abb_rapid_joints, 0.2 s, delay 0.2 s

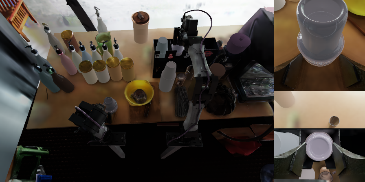R joints 2 114 114 -33 0 0, 556 -209 271, 84 4 -55, 4 -100 0, 61. L joints 64 82 8 -20 75 94, 182 249 20, 86 -44 -27, -46 -89 1, 87. Camera -194 37 986, 48 2 -88, 2 -100 -2
T_ROB_R: MoveAbsJ [2.3,114.1,114.3,-33.4,-0.1,0.0], vmax, fine, tool0;
T_ROB_R: g_MoveTo 61.1;
T_ROB_L: MoveAbsJ [63.9,82.1,7.6,-20.1,74.6,94.2], vmax, fine, tool0;
T_ROB_L: g_MoveTo 86.6;

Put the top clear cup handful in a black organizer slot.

T_ROB_R: MoveAbsJ [2.1,117.4,112.7,-34.0,-0.3,-0.2], vmax, fine, tool0;
T_ROB_R: g_MoveTo 54.3;
T_ROB_L: g_MoveTo 87.0;
